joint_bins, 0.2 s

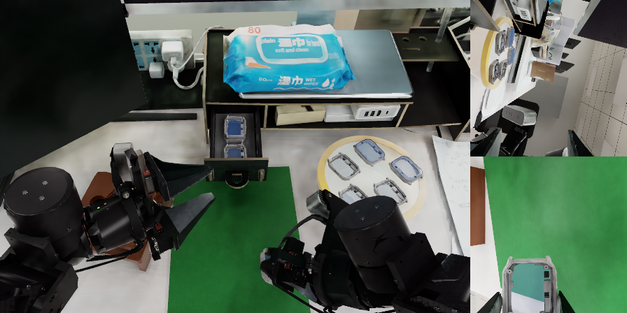R joints 37 83 39 -2 -14 57, 267 -47 72, 37 59 -72, -12 -74 -66, 37. L joints -23 90 37 46 41 -94, 341 43 178, 44 -89 -10, 22 0 97, 47. Camera 72 19 604, 59 -3 -80, -5 -100 0

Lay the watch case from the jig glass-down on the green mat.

141 136 140 107 153 121 74 130 125 126 128 132 128 140
